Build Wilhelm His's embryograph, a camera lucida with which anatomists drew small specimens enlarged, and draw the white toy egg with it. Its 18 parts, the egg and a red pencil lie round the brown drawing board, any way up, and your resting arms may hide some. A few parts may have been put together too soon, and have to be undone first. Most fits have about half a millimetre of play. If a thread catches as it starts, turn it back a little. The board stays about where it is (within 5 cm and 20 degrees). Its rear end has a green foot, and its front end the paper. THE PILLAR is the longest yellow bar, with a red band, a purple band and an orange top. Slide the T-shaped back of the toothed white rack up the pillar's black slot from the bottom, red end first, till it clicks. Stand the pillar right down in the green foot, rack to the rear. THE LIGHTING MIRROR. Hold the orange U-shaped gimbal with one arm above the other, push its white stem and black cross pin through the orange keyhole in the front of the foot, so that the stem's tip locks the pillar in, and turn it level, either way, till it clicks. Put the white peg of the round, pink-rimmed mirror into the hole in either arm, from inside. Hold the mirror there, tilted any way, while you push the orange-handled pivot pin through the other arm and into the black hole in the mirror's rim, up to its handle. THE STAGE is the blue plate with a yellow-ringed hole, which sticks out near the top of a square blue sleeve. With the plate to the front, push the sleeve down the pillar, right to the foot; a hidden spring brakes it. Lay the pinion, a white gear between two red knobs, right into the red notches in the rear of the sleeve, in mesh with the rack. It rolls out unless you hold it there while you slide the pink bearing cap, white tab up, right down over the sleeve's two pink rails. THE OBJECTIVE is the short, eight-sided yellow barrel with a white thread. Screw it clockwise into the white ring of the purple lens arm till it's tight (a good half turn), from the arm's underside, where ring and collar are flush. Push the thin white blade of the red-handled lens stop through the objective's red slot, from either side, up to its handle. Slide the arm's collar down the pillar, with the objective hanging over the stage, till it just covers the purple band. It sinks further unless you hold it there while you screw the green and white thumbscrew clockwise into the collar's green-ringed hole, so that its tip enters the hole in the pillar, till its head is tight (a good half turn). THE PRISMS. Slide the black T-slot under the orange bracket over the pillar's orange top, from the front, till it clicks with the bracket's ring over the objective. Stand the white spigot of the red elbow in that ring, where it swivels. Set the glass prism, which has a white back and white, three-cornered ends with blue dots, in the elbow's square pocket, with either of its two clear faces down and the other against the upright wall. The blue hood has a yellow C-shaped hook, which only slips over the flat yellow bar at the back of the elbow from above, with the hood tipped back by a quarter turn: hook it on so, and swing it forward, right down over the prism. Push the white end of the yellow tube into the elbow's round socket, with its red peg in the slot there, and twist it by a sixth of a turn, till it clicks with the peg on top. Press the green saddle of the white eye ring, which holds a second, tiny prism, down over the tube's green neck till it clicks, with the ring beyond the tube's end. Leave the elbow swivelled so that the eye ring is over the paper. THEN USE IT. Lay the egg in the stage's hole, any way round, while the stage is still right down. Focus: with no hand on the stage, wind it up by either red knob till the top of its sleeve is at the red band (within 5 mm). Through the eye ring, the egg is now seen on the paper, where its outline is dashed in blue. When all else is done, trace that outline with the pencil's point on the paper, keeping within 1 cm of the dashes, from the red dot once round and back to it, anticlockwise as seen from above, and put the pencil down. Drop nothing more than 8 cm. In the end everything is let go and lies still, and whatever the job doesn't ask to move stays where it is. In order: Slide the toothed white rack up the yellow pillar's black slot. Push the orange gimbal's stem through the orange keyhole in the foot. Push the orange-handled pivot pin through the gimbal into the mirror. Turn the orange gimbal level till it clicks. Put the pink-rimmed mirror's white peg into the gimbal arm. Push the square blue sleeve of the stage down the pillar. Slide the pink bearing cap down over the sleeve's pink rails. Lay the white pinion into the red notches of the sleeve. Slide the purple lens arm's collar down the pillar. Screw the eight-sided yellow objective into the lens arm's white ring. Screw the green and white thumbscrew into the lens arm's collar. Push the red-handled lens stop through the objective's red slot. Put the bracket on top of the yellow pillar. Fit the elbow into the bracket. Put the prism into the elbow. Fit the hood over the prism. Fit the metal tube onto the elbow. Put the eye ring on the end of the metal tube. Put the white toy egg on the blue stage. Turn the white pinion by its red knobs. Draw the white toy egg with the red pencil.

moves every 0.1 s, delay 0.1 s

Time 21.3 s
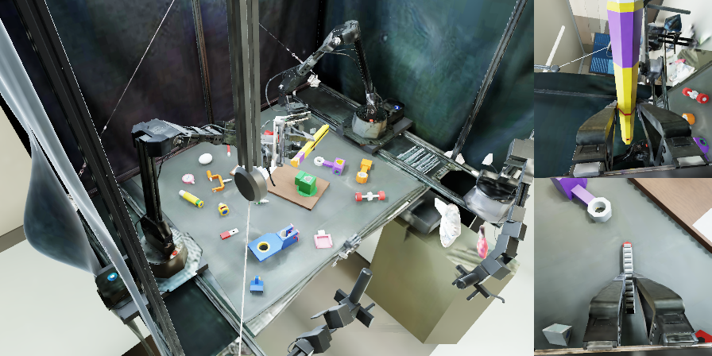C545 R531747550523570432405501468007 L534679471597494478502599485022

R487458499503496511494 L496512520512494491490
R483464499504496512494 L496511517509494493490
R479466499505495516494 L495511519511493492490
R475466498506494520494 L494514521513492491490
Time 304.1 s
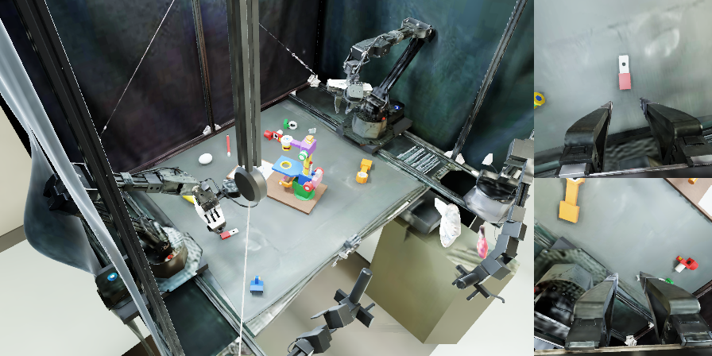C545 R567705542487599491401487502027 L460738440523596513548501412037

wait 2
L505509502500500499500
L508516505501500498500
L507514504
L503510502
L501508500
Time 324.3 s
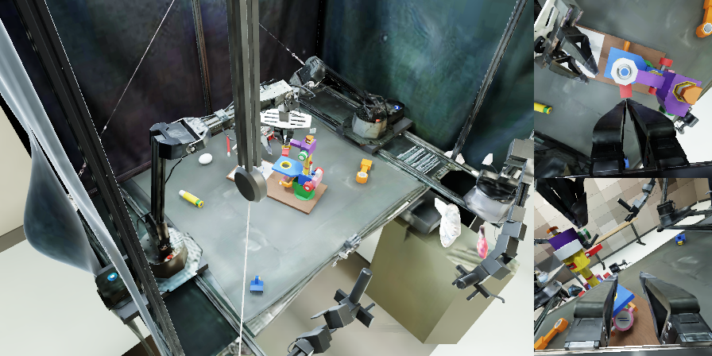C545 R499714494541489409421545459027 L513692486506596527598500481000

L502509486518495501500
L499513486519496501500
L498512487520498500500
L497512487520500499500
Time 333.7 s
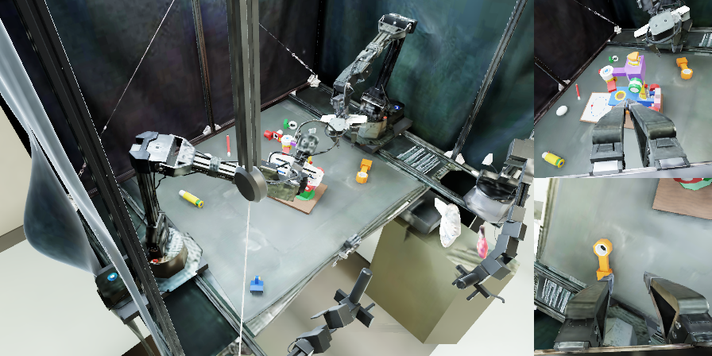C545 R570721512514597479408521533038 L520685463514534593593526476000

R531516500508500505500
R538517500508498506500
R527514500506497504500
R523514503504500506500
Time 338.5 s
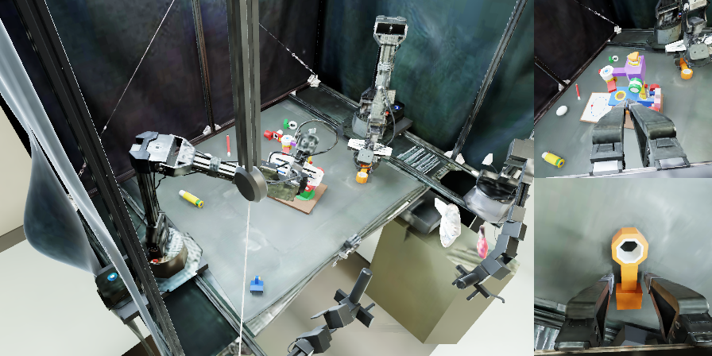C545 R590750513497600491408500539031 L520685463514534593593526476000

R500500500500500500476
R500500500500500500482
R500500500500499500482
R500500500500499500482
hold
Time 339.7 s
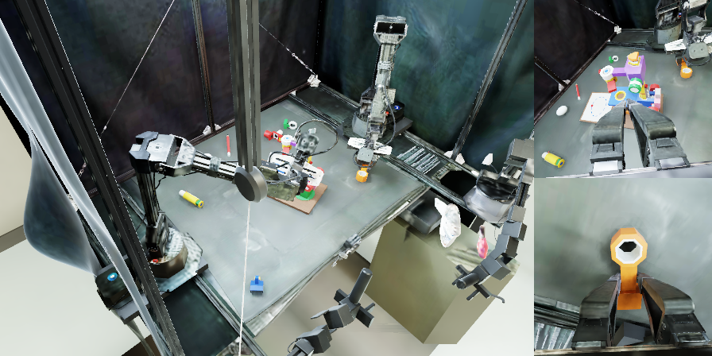C545 R590748515497600493408500539019 L520685463514534593593526476000

R483456494499513500490
R476462491498519500490
R472470490497522500490
R471475492498523500490
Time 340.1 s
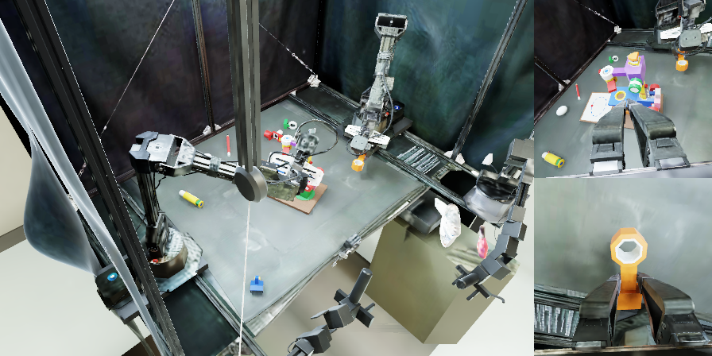C545 R584736515496600495415500553019 L520685463514534593593526476000

R471476495498522500490
R471476497498522500490
R471476498498522500490
R472476500499522499490
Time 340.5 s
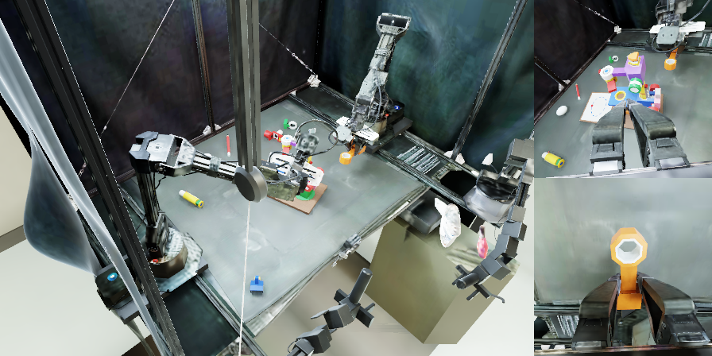C545 R575729515495600495433501574019 L520685463514534593593526476000

R472476501499522499490
R470475502499523499490
R470473501499523500490
R469471500499522500490
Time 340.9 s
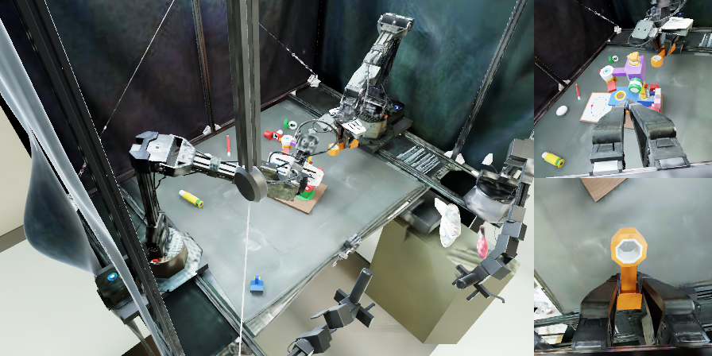C545 R565722517496600496456501590019 L520685463514534593593526476000

R468469498499521500490
R466467497499522499490
R464466496499522499490
R462463493499522499490
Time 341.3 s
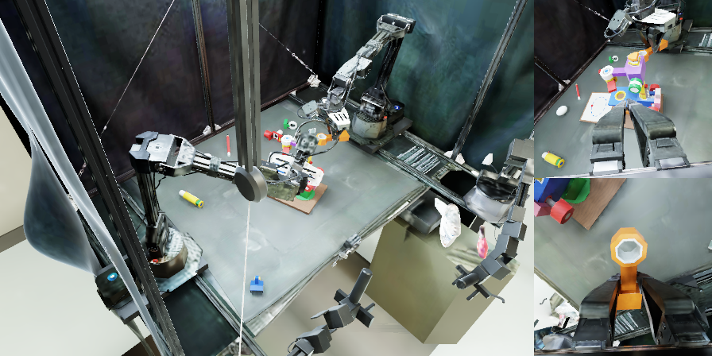C545 R554713517496600498482502598019 L520685463514534593593526476000

R460461491500522499490
R458459487500521499490
R456458485500521499490
R455458480500520499490
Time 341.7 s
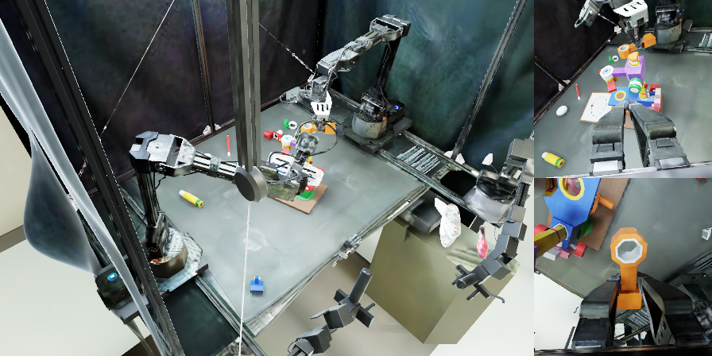C545 R541701514499600500509501600019 L520685463514534593593526476000

R454460478500520499490
R458465478500517499490
R463470481500515500490
R467473483499514500490
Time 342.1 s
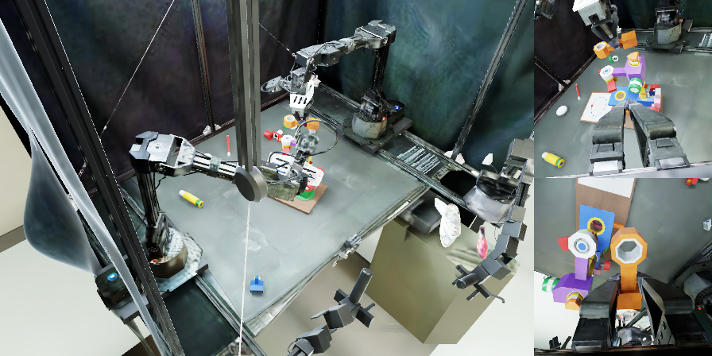C545 R526690507502600501532498595019 L520685463514534593593526476000

R470479482499514501490
R473484482498514502490
R477488484498512502490
R483488487498509503490
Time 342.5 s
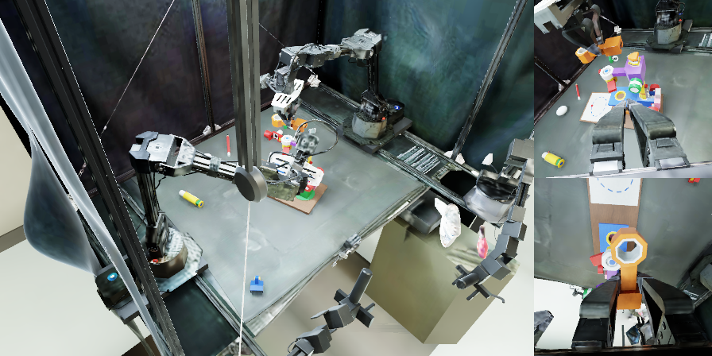C545 R515686501503600501547498588019 L520685463514534593593526476000

R493493492499506502490
R501497494499503502490
R504498495
R506499495
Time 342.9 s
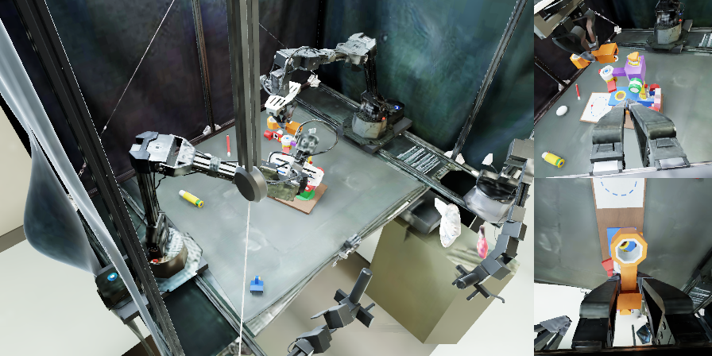C545 R512687498502600501553498585019 L520685463514534593593526476000

R507499495
R508497495499501503490
R509495495498501503490
R508492496498500503490
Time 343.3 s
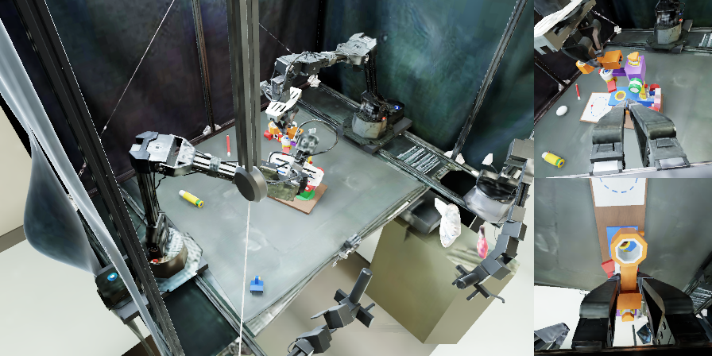C545 R514691497503600501554497584019 L520685463514534593593526476000

R506490498498500503490
R504488499
R503488499
R504488499
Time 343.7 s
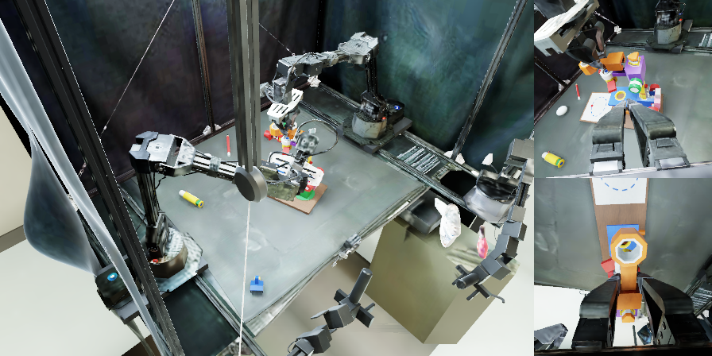C545 R514692496503600501553498584019 L520685463514534593593526476000

R504488499
R503490499
R502494499
R501497500
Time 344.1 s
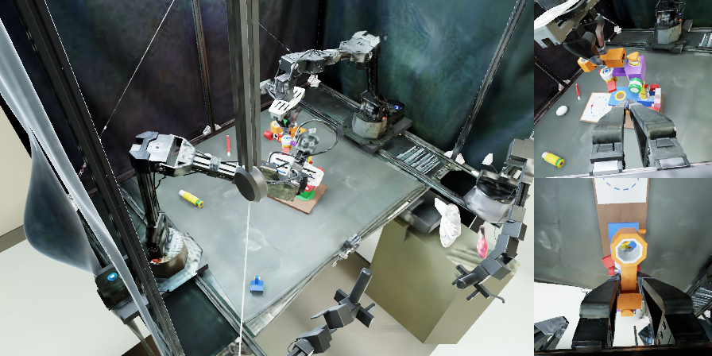C545 R515689496501600499554500584019 L520685463514534593593526476000

hold
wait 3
R502500498
R504500496
R505500496
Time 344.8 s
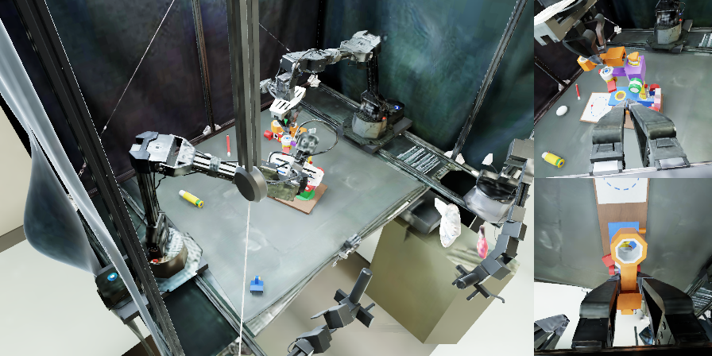C545 R516688496500600499554501584019 L520685463514534593593526476000

R505500497
R504501498
R504502498
R504502498
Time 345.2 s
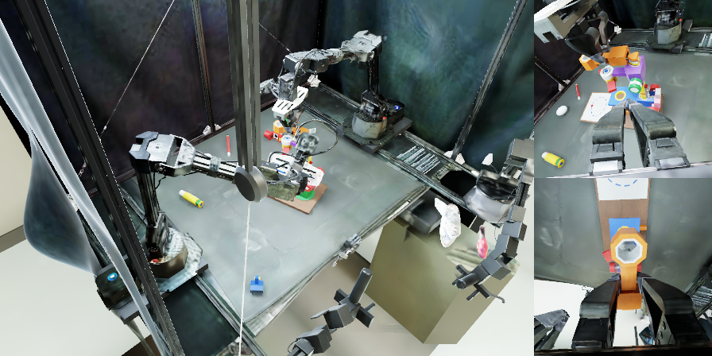C545 R517688494500600499554501584019 L520685463514534593593526476000

R505502498
R504502498
R504501498
R503502499
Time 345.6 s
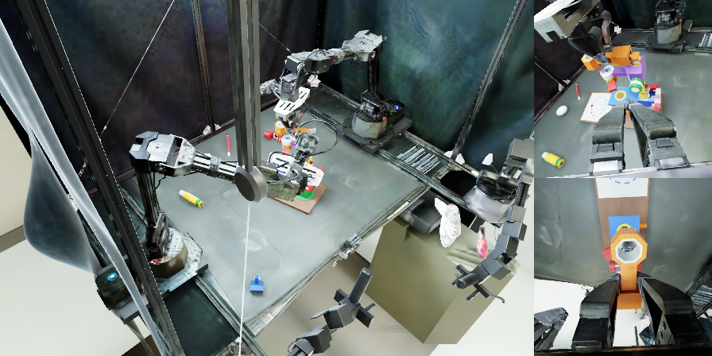C545 R519688494500600499554501584019 L520685463514534593593526476000

R503502499
R502502499
R502502499
R502502499
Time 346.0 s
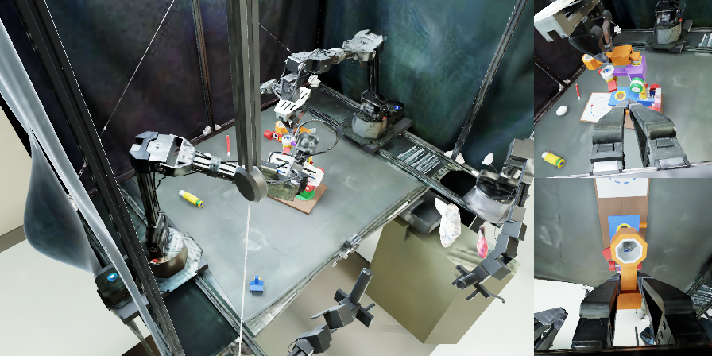C545 R519688494500600499554501584019 L520685463514534593593526476000

R502502499
R502502499
R502502499
R502502499
R501501499
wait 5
R501500499500499501490
R501499499500499502490
R501499499
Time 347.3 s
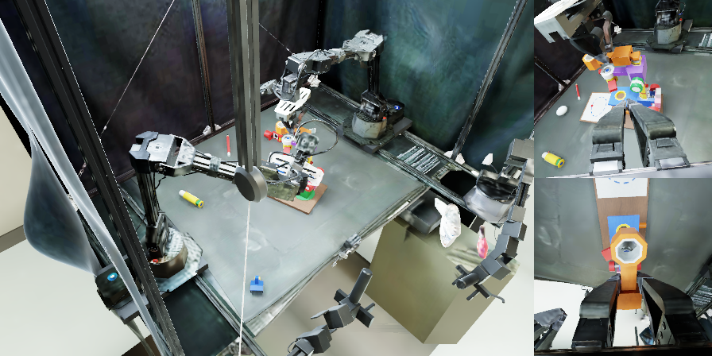C545 R519688494499600500554501584019 L520685463514534593593526476000

R501500500
hold
hold
R501500499
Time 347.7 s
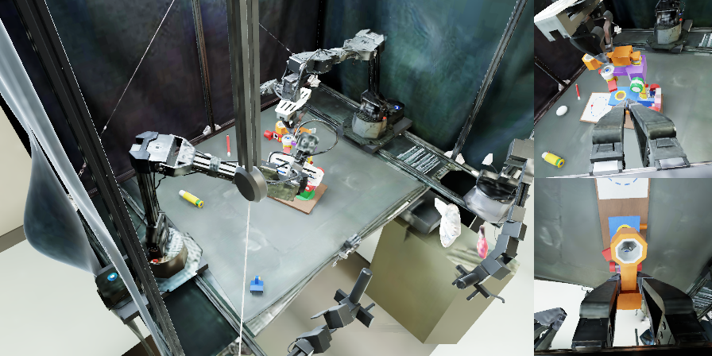C545 R519688494498600499554502584019 L520685463514534593593526476000

R501499500
hold
R500499501
R501500501
R501500501
R501500500
R502501498
R503501498
R504500498
R504500497
R504500497
R504500497
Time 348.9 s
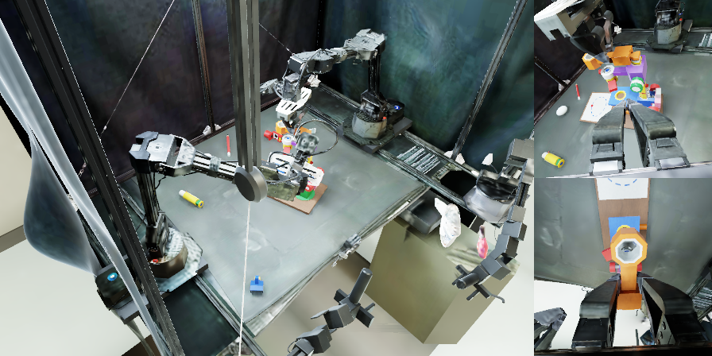C545 R519688494497600500554502584019 L520685463514534593593526476000

R503500498
R504500497
R503500498
R503500498
R503500497
R503500498
R503500498
R503500498
R503500498
R503500498
R503500498
R503500497
R501500499
R498500502
R497500502
R495500503
R493500504
R493501505
R491501506
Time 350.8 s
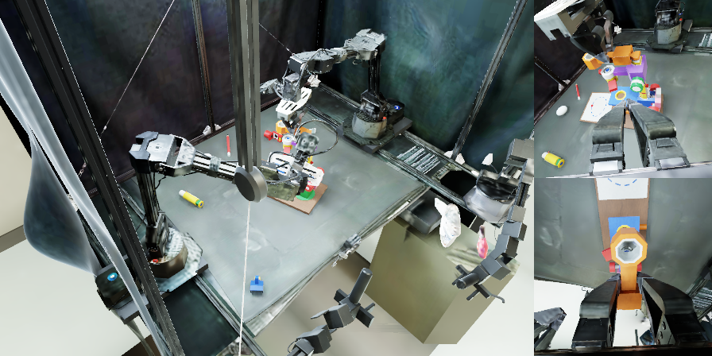C545 R519688494497600500553502584019 L520685463514534593593526476000

R491501506
R491501506
R491501506
R491501507
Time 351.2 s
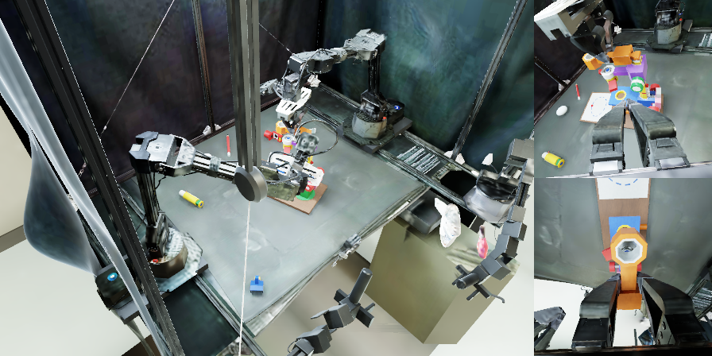C545 R519688494498600499553502585019 L520685463514534593593526476000

R491501507
R491501506
R491501506
R492500506
R493500505
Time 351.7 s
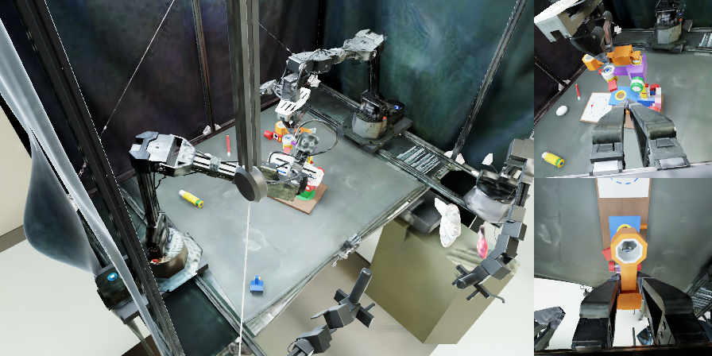C545 R519688494499600499552501586019 L520685463514534593593526476000

R494500504
R495500503
R497500501
hold
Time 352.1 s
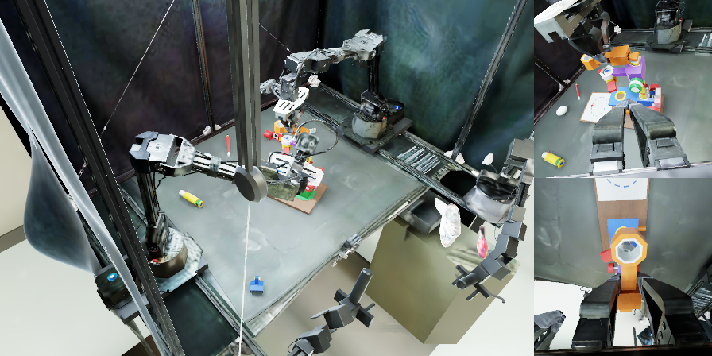C545 R518688495499600500553501585019 L520685463514534593593526476000

hold
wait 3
R497500499500500499490
R494500499500499497490
R496500500
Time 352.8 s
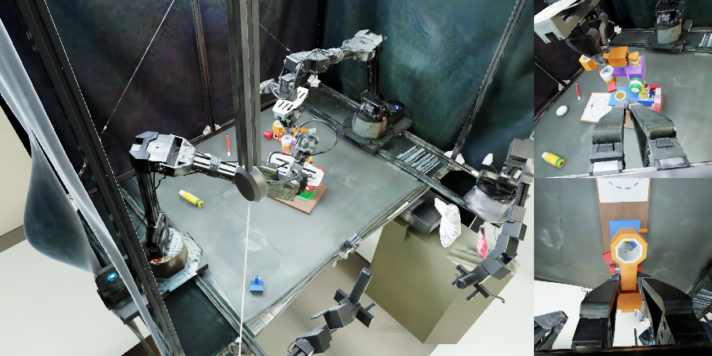C545 R517688495499600499553501585019 L520685463514534593593526476000

hold
hold
hold
R502501499
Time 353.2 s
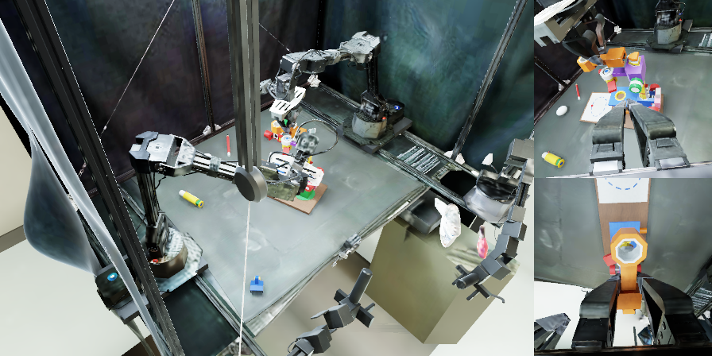C545 R516688495500600499553500585019 L520685463514534593593526476000

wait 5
R503499499
R506500497
R506500497
R506500498
R506500498
R507499498
R507498498
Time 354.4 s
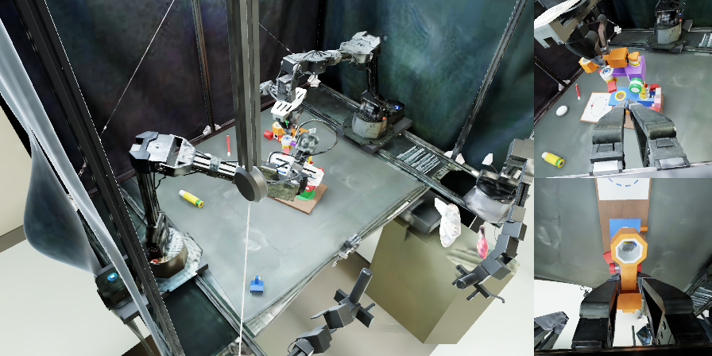C545 R517689494501600500552500585019 L520685463514534593593526476000

R507497498
R507497498
R507497498
R507497498
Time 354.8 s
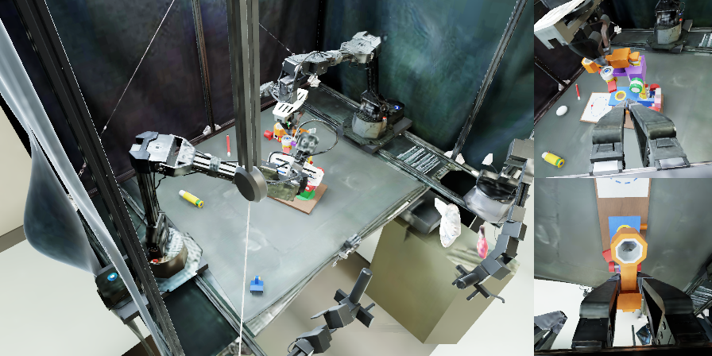C545 R518689493501600500552499585019 L520685463514534593593526476000

R506497498
R506497499
R506497499
R505497498
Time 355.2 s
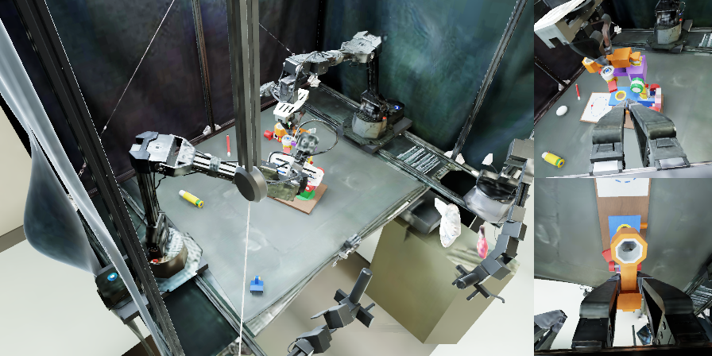C545 R518689493501600500552500585019 L520685463514534593593526476000

R504498499
R505497499
R504498499
R503499499
hold
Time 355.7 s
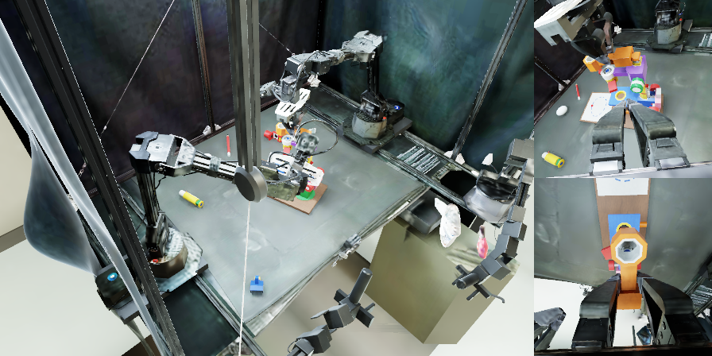C545 R519689493501600500552500585019 L520685463514534593593526476000

hold
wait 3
R501498499500500501490
R502497499500501502490
R502498500
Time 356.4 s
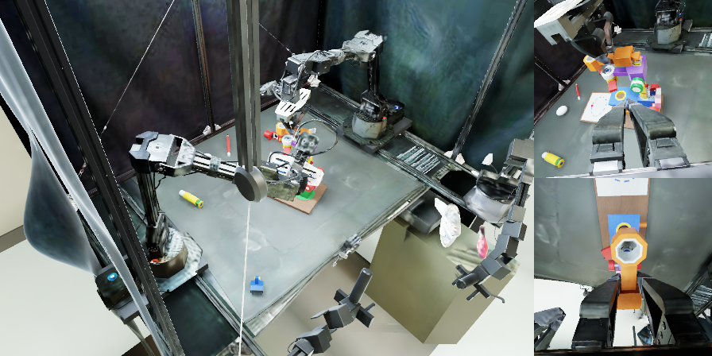C545 R519689493500600500553500585019 L520685463514534593593526476000

R501498500
R501498500
R501498501
R501499500
R501500501
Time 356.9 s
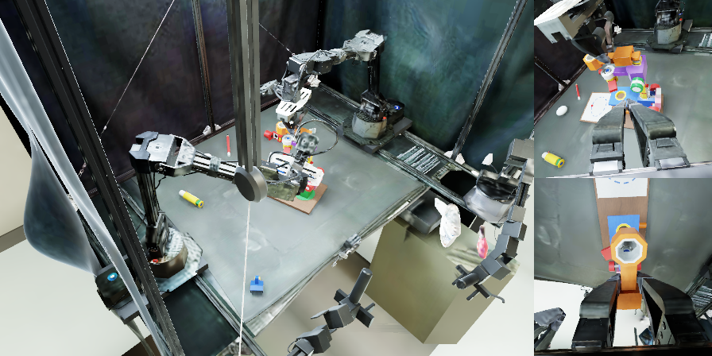C545 R519688494499600500554500584019 L520685463514534593593526476000

R501500499
R500501499
R500501497
R499501497
R500500498
R500499499
R501499498
R502500497
R502499497
R502499497
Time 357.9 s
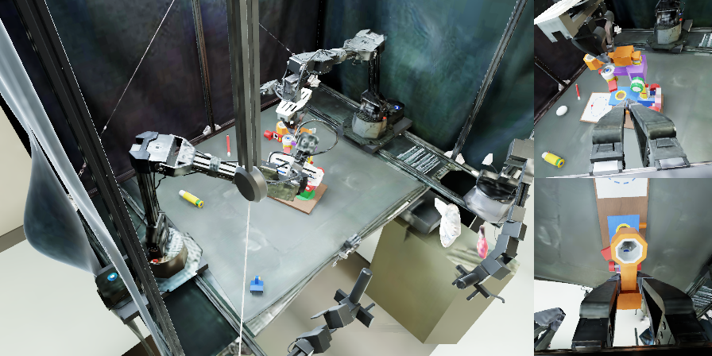C545 R520688494499600500554501584019 L520685463514534593593526476000

R503499497
R503500497
R503500497
R502499497
R503500497
R502499497
R502500498
R501500498
R501499498
hold
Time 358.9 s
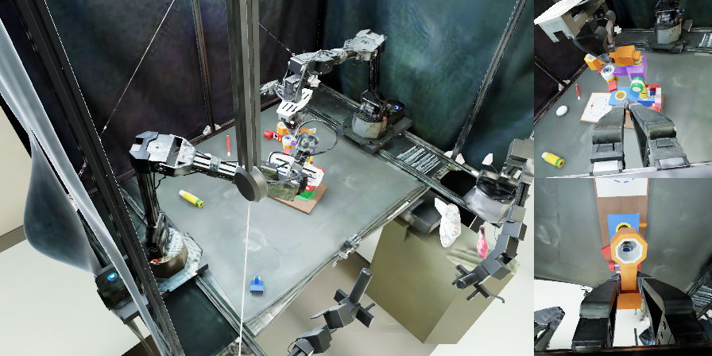C545 R520688493499600500553501585019 L520685463514534593593526476000

R497500502
R497500502
R497500502
R501500499
R504500497499499500490
R506500496
R509500495
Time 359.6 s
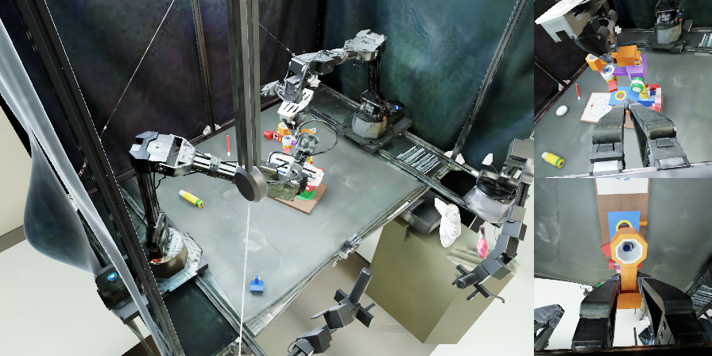C545 R521688492499600500553501585019 L520685463514534593593526476000

R510500495
R510499496
R509500497
R508499496
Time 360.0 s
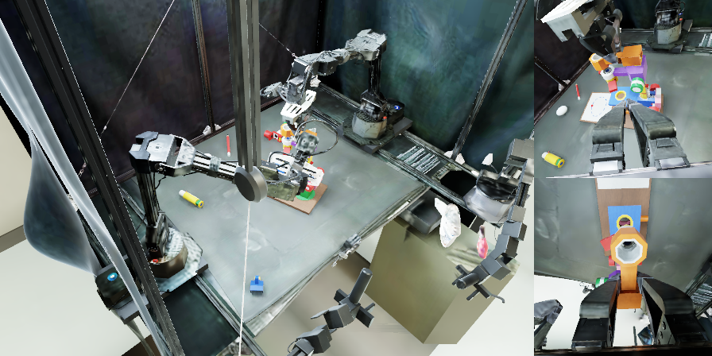C545 R523688491499600499553501585019 L520685463514534593593526476000

R507500497
R507499498
R507499498
R506499498
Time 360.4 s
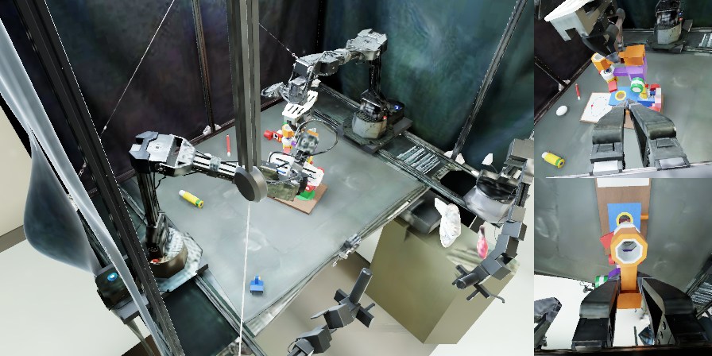C545 R524688490499600499553501585019 L520685463514534593593526476000

R506499498
R507499497
R506499498
R506499498
R505499497
R505500497
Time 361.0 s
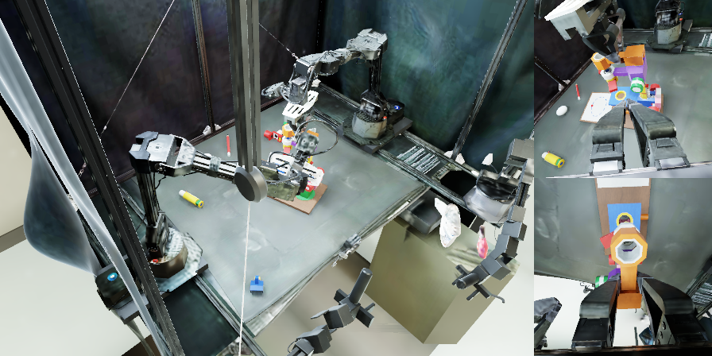C545 R524688490499600499553501585019 L520685463514534593593526476000

R505499497
R504499497
R503499497
R502500498
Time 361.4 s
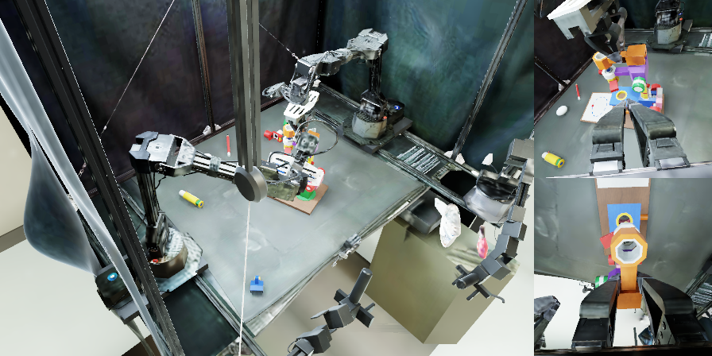C545 R525688490499600500553501585019 L520685463514534593593526476000

hold
hold
hold
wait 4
R500499500500500500531
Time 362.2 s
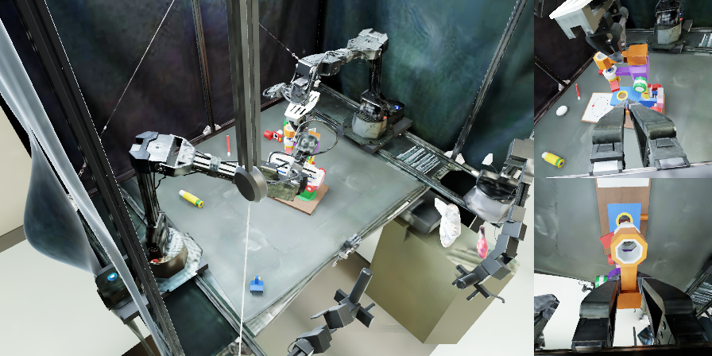C545 R525688490499600499552501585019 L520685463514534593593526476000

R500499501500500500531
R498501504501501500524
R495503507502502500506
R491491511503503500500
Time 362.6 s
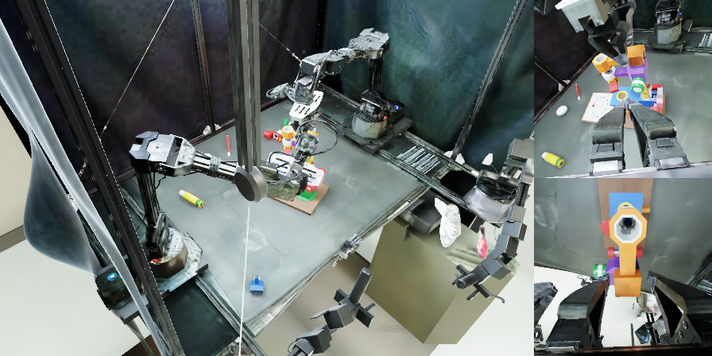C545 R529687487500600497550502587049 L520685463514534593593526476000

R490479514504504500500
R484474519503505500500
R478477523503506500500
R474491535503507498500
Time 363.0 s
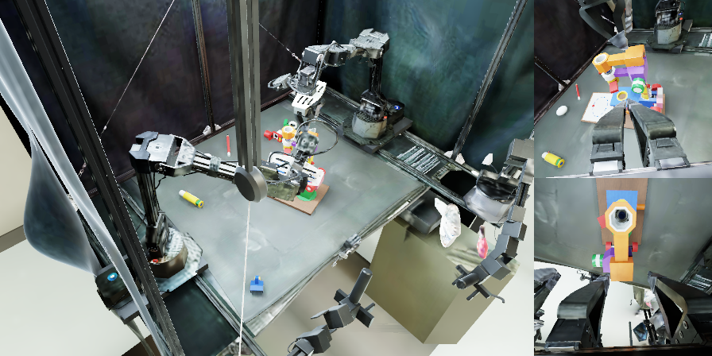C545 R530678489501600498550501587049 L520685463514534593593526476000

R472503546503508497500
R472509551502508496500
R478508542502507497500
R481511542502507497500
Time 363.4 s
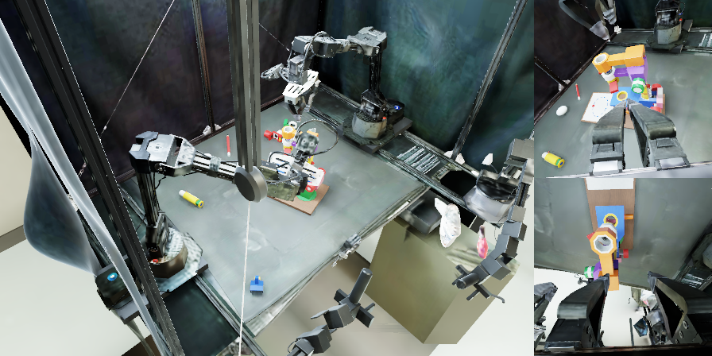C545 R525677500505600499553499585049 L520685463514534593593526476000

R483514544502506496500
R482516551502507495500
R480519553502507495500
R480521552502507495500
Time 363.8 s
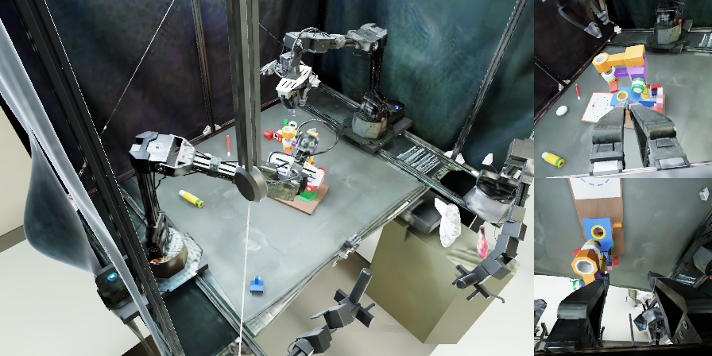C545 R523680511510599498555496584049 L520685463514534593593526476000

R480523549501506495500
R479526548501506495500
R479527547500506496500
R479528546500506496500
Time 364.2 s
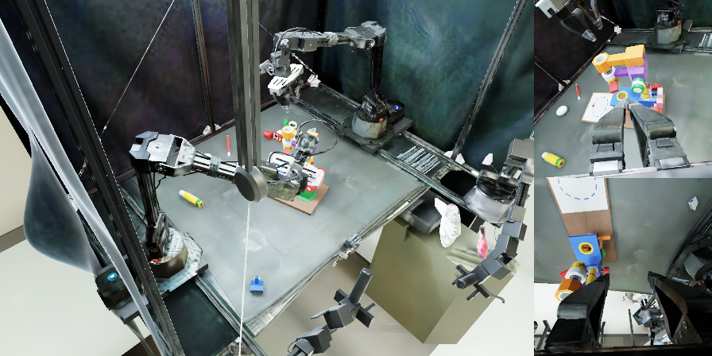C545 R518686524516599496556495583049 L520685463514534593593526476000

R478530545500506497500
R477534544500506496500
R477536542500505496500
R477537542500505497500
